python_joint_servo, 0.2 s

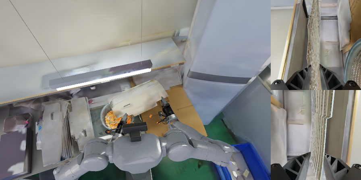R joints 64 26 -115 -116 -37 23 -38, 410 -233 186, 97 22 9, -9 0 100, 18. L joints 109 -40 -38 -126 67 40 23, 315 52 187, 92 -37 7, 7 -1 -100, 13. Camera -184 7 1273, 54 -4 -84, -11 -99 -3
right.servo_j([1.119, 0.446, -1.999, -2.020, -0.640, 0.406, -0.658])
right.gripper.move(0.018)
left.servo_j([1.899, -0.694, -0.655, -2.205, 1.174, 0.704, 0.399])
left.gripper.move(0.013)

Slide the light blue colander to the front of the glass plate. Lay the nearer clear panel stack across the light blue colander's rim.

right.servo_j([1.124, 0.469, -2.025, -2.040, -0.668, 0.426, -0.641])
right.gripper.move(0.000)
left.servo_j([1.971, -0.666, -0.703, -2.215, 1.157, 0.695, 0.449])
left.gripper.move(0.000)
